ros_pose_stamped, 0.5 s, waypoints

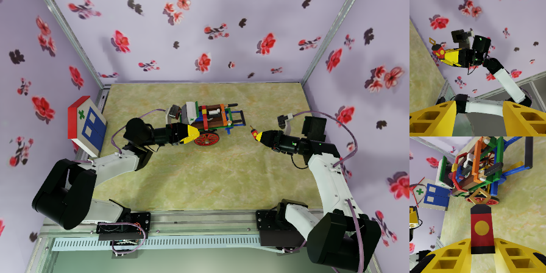R 263 -218 197, 49 75 -45, 18 -59 -79, 20. L 244 23 275, 4 -99 10, -35 9 93, 44. Camera -106 -5 847, 50 -1 -86, -1 -100 0
right_pose: {position: {x: 0.2631, y: -0.2177, z: 0.1967}, orientation: {x: -0.851, y: 0.037, z: -0.266, w: 0.452}}
right_gripper: {position: 0.0195}
left_pose: {position: {x: 0.2436, y: 0.0229, z: 0.2749}, orientation: {x: 0.660, y: -0.106, z: 0.145, w: 0.729}}
left_gripper: {position: 0.0437}

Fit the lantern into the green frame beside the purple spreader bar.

right_pose: {position: {x: 0.2389, y: -0.1462, z: 0.2488}, orientation: {x: -0.772, y: -0.017, z: -0.230, w: 0.592}}
right_gripper: {position: 0.0000}
left_pose: {position: {x: 0.2436, y: 0.0229, z: 0.2749}, orientation: {x: 0.660, y: -0.106, z: 0.146, w: 0.729}}
left_gripper: {position: 0.0439}
